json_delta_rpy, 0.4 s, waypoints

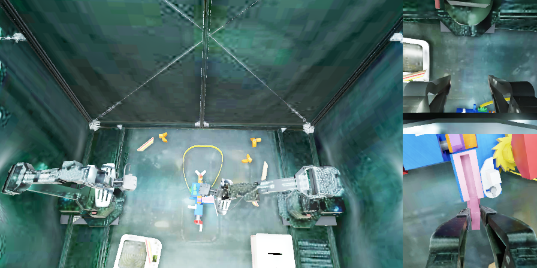R 9 -83 74, 4 19 -98, 97 -22 0, 9. L 2 336 276, 1 -9 -100, 100 2 1, 51. Camera -226 20 1231, 44 -2 -90, 1 -100 2

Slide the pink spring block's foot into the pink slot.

{"right": {"position": {"x": -2.0, "y": 2.0, "z": -2.0}, "rotation": {"roll": -0.4, "pitch": -0.4, "yaw": 2.3}, "grip": 0.00}, "left": {"position": {"x": 0.1, "y": -0.2, "z": 0.8}, "rotation": {"roll": -0.1, "pitch": 0.3, "yaw": 0.2}, "grip": 1.00}}
